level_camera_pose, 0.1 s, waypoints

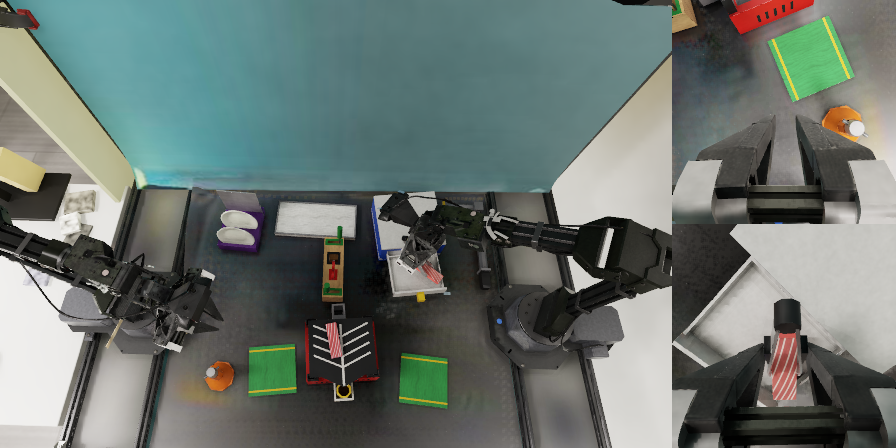R 205 923 375, -6 100 5, 63 0 78, 28. L -237 821 182, 55 82 -17, -30 0 -96, 14. Camera 1034, 1 90 44, 100 -1 0
R551731344494600505563500578028 L441705295555582483470500404014

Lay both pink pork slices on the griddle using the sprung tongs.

R550727344493600506562499578000 L441705295555582483471500404015
